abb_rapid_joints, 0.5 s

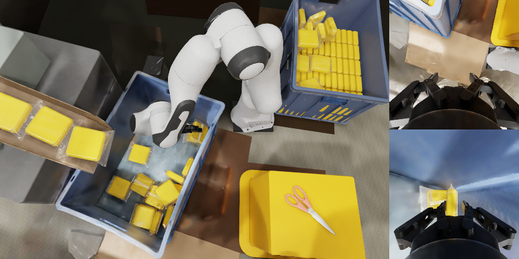R joints 12 13 6 -139 5 104 67, 256 -268 96, -73 -14 -67, -69 16 71, 43. L joints 0 -40 1 -153 1 112 46, 331 387 311, 0 0 -100, -100 1 0, 85. Camera 258 96 1152, 0 -33 -94, -100 0 0
T_ROB_R: MoveAbsJ [12.4,13.0,6.5,-138.7,4.7,104.2,66.9], vmax, fine, tool0;
T_ROB_R: g_MoveTo 42.7;
T_ROB_L: MoveAbsJ [0.4,-40.2,0.8,-152.9,0.5,112.4,46.1], vmax, fine, tool0;
T_ROB_L: g_MoveTo 85.0;

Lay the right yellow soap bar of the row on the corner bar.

T_ROB_R: MoveAbsJ [12.2,17.9,5.7,-135.2,3.2,105.3,66.5], vmax, fine, tool0;
T_ROB_R: g_MoveTo 84.7;
